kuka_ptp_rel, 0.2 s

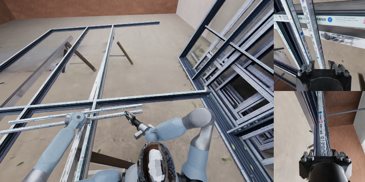R joints -107 -76 80 127 64 -28 49, 471 170 848, 72 67 -15, 20 1 98, 49. L joints 33 39 -18 -115 -4 24 72, 377 574 890, 38 57 -73, -90 4 -43, 45. Camera -65 56 1669, 70 2 -71, 0 -100 -2

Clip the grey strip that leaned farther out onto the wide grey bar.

R: PTP_REL {A1 2.77, A2 4.58, A3 3.30, A4 1.61, A5 5.44, A6 2.59, A7 -7.40}
R: GRIP(50.4)
L: PTP_REL {A1 5.75, A2 3.59, A3 -2.72, A4 2.02, A5 -3.45, A6 0.37, A7 -0.09}
L: GRIP(46.2)
